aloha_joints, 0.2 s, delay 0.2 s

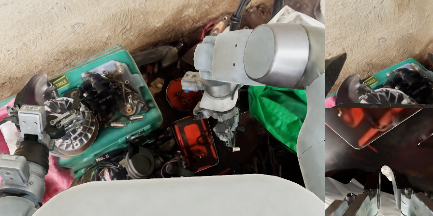R joints 11 91 -136 48 90 -41 -49, 342 -189 64, -49 -21 -85, 81 -46 -36, 16. L joints 102 -74 -32 -127 -14 12 0, 416 210 372, 95 -15 -28, -15 -99 2, 101. Camera 73 9 1207, 32 -2 -95, -5 -100 0
[1.786, -1.287, -0.566, -2.220, -0.249, 0.213, -0.003, 1.00, 0.199, 1.595, -2.367, 0.840, 1.566, -0.715, -0.851, 0.15]

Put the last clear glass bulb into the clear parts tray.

[1.786, -1.287, -0.566, -2.220, -0.249, 0.213, -0.003, 1.00, 0.205, 1.596, -2.364, 0.845, 1.567, -0.717, -0.853, 0.09]
